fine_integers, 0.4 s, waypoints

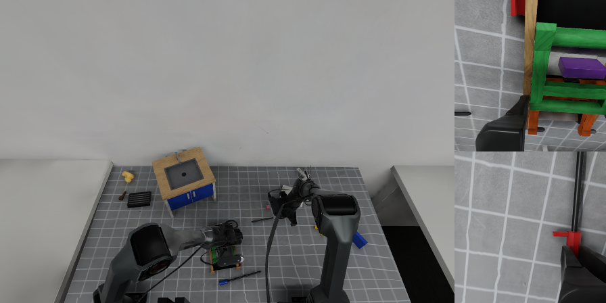R 346 -251 16, -3 17 -98, 98 19 0, 12. L 233 -4 42, 28 9 -96, -17 98 4, 84. Camera -78 -27 965, 63 1 -78, 1 -100 0
34648,-25117,1599,-19152,-23160,-1703,1224,23338,-361,4185,-2370,28414,925,8400

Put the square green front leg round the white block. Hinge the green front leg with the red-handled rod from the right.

34647,-25117,1594,-19127,-23169,-1690,0,23239,-277,3880,-2023,26898,481,4274
